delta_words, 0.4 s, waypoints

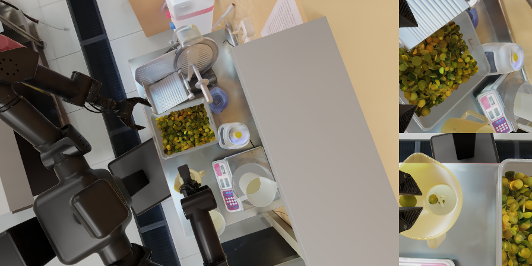R -59 1118 -209, -11 99 2, 94 10 34, 16. L -253 1047 130, 66 73 -18, -26 0 -96, 103. Camera 1362, 0 100 5, 100 0 0

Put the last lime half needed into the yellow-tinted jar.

R left 15 down 127 near 6 tipaway 0 close 3 L right 0 open 1
